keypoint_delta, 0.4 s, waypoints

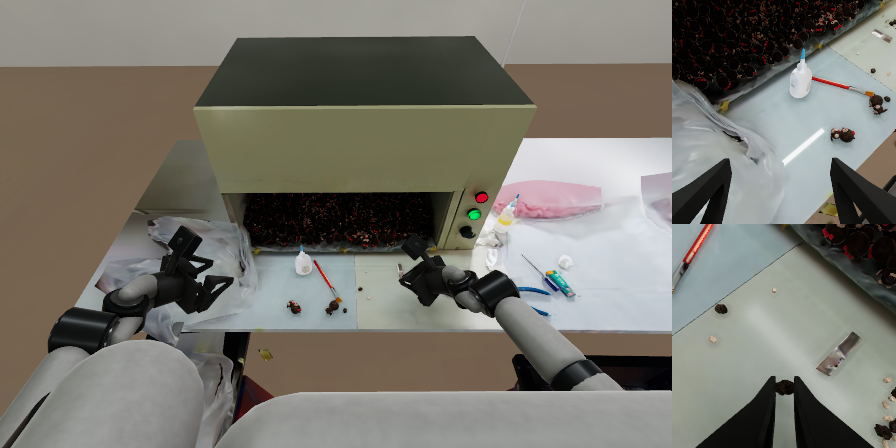R 160 661 450, -52 71 48, 68 0 74, 11. L -239 544 389, 53 53 66, 77 1 -64, 63. Base. Camera 717, 0 72 69, 100 1 0

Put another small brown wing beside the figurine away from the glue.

R405501457500501497491502489 L500500500503500498496499503 B500500500
